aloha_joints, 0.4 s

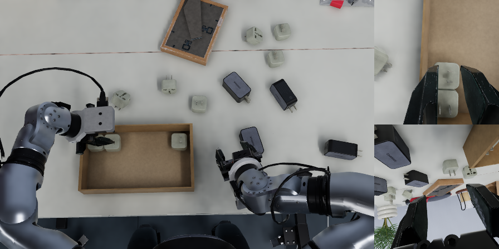R joints -100 -75 108 -49 -61 -1 54, 267 -85 112, 69 18 -70, -25 97 0, 47. L joints -84 70 -94 28 -49 -8 -67, 311 173 73, 3 -56 -83, -100 -3 -1, 22. Camera 54 11 917, 31 -1 -95, -2 -100 0
[-1.459, 1.229, -1.639, 0.486, -0.850, -0.132, -1.174, 0.26, -1.746, -1.303, 1.888, -0.847, -1.066, -0.013, 0.948, 0.57]

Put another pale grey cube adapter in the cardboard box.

[-1.564, 1.291, -1.608, 0.084, -1.063, 0.360, -0.766, 0.27, -1.753, -1.326, 1.874, -0.838, -0.981, 0.007, 0.937, 0.56]
